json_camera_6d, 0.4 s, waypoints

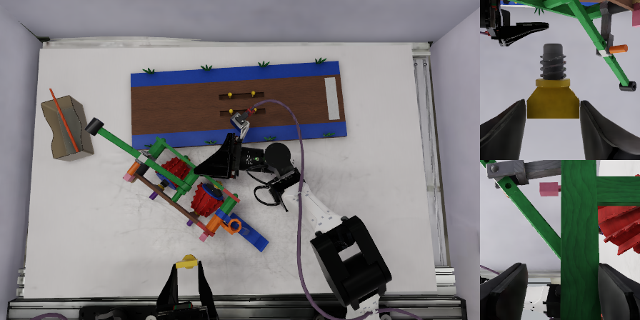R -92 22 726, -99 -11 2, 1 11 99, 55. L -97 211 567, -8 -57 82, -99 12 -1, 39. Camera 841, 1 -13 -99
{"right": {"position": [-0.092, 0.022, 0.726], "rotation": [0.110, -0.988, 0.111, 0.006, 0.113, 0.994], "gripper": 0.055}, "left": {"position": [-0.097, 0.211, 0.567], "rotation": [0.090, 0.815, 0.572, -0.993, 0.118, -0.011], "gripper": 0.039}}

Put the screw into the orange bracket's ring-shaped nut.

{"right": {"position": [-0.106, 0.019, 0.742], "rotation": [0.122, -0.986, 0.115, 0.021, 0.118, 0.993], "gripper": 0.000}, "left": {"position": [-0.097, 0.211, 0.567], "rotation": [0.092, 0.815, 0.572, -0.993, 0.118, -0.009], "gripper": 0.000}}
